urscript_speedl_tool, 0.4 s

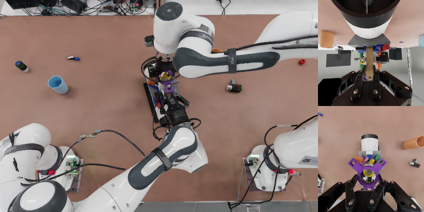R 24 725 409, 0 100 0, 96 0 28, 69. L 41 785 353, -28 24 93, -96 0 -29, 24. Camera 1038, 0 94 35, 100 0 0

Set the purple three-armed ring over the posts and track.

speedl(in_tool([0.001, -0.002, 0.008, 0.02, 0.02, -0.01]), a=5) # right
rq_move(168) # right
speedl(in_tool([0.000, 0.000, 0.000, 0.00, 0.00, 0.00]), a=5) # left
rq_move(255) # left
